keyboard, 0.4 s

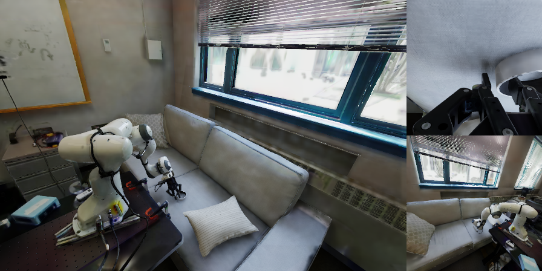R -160 1030 956, 43 75 -51, 76 0 65, 31. Camera 1043, 2 44 90, 100 -5 0

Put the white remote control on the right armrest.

> a21 r57 w20 z3
